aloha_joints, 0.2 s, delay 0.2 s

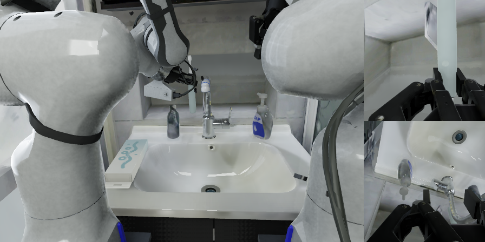R joints 1 -45 1 -162 10 136 -27, 385 -167 306, 33 13 -93, -37 93 0, 53. L joints -7 18 -2 -124 -129 147 147, 664 45 181, 72 -54 -45, 60 80 1, 23. Camera -305 -6 375, 94 9 -34, 8 -100 -5
[-0.117, 0.313, -0.030, -2.167, -2.253, 2.559, 2.574, 0.26, 0.019, -0.793, 0.014, -2.830, 0.180, 2.374, -0.474, 0.59]

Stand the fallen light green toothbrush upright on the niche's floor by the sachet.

[-0.129, 0.356, -0.032, -2.114, -2.193, 2.609, 2.499, 0.00, 0.019, -0.793, 0.014, -2.830, 0.180, 2.374, -0.474, 0.58]
